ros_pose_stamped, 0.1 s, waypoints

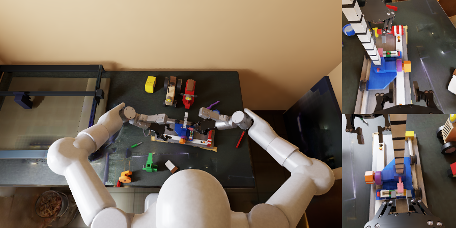R 469 -79 85, 12 74 -66, 99 -17 -1, 18. L 435 62 94, -12 -79 -61, -99 15 1, 36. Camera 36 52 1191, 42 0 -91, 0 -100 0
right_pose: {position: {x: 0.4691, y: -0.0795, z: 0.0851}, orientation: {x: -0.698, y: -0.585, z: -0.313, w: 0.268}}
right_gripper: {position: 0.0185}
left_pose: {position: {x: 0.4349, y: 0.0625, z: 0.0943}, orientation: {x: 0.586, y: -0.678, z: 0.286, w: 0.339}}
left_gripper: {position: 0.0355}

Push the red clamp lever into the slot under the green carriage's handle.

right_pose: {position: {x: 0.4691, y: -0.0795, z: 0.0851}, orientation: {x: -0.698, y: -0.584, z: -0.315, w: 0.271}}
right_gripper: {position: 0.0180}
left_pose: {position: {x: 0.3949, y: 0.0925, z: 0.1143}, orientation: {x: 0.600, y: -0.684, z: 0.270, w: 0.314}}
left_gripper: {position: 0.0365}
